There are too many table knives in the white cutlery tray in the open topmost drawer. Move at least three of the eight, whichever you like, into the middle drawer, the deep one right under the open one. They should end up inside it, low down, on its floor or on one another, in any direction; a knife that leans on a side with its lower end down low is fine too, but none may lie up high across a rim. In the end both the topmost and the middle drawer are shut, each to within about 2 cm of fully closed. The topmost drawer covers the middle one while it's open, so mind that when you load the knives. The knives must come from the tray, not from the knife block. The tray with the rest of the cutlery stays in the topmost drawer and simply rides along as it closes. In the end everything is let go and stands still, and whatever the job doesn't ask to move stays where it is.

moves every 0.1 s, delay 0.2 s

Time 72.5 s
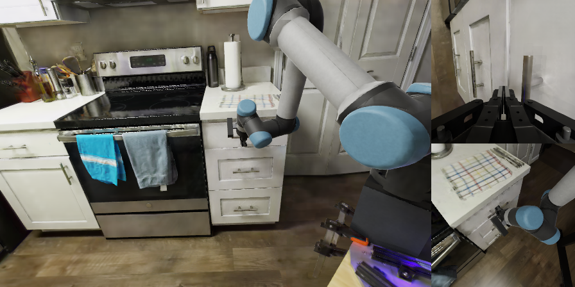C528 R528633496501582557502443582001

R500488489
R500487489
R500487490
R500492494
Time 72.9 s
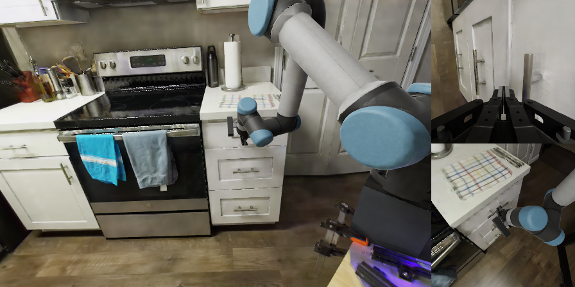C528 R528630492501582557502443582001

R499496498
hold
hold
hold
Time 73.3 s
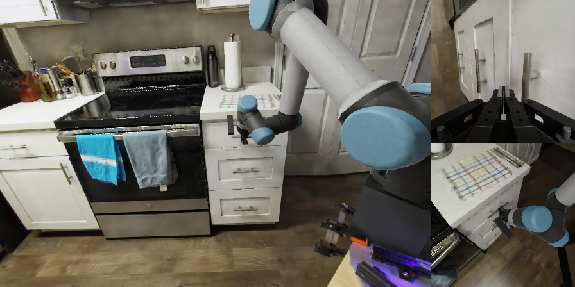C528 R528628490501582557502443582001

hold
R500505503501500500499
R500522509503500500499
R500547515505500500499
R502570516507500500499
R506585512508500500499
R511591503509500499499
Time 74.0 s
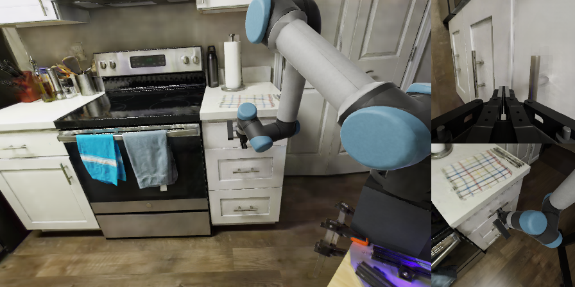C528 R527638494501580561502439580001

R515587495508500499499
R515573489506500499499
R512549489504500500499
R507524493
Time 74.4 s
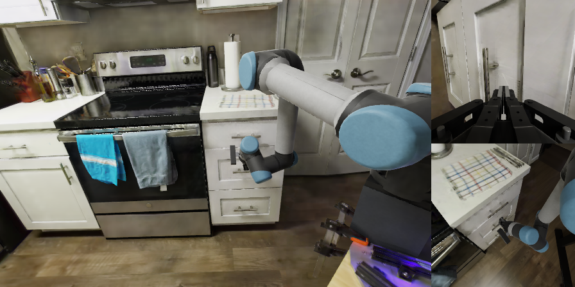C528 R530667495501572569502431572001

R504508497
R502503499
R501503498
R501502499
